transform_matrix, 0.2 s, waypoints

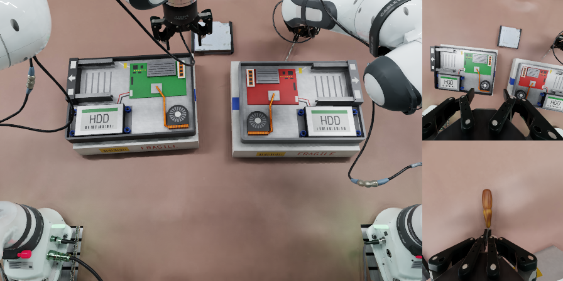R 688 -289 32, 4 1 -100, -44 -90 -3, 4. L 435 90 332, 0 1 -100, 17 -98 -1, 75. Camera -95 19 1042, 35 0 -94, 0 -100 0
right matrix: 0.899 -0.436 0.035 0.688 -0.436 -0.900 0.012 -0.289 0.026 -0.027 -0.999 0.032; gripper: 0.004
left matrix: 0.985 0.174 -0.004 0.435 0.174 -0.985 0.009 0.090 -0.002 -0.010 -1.000 0.332; gripper: 0.075

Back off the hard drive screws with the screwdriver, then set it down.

right matrix: 0.929 -0.352 0.111 0.675 -0.362 -0.928 0.085 -0.283 0.073 -0.119 -0.990 0.112; gripper: 0.000
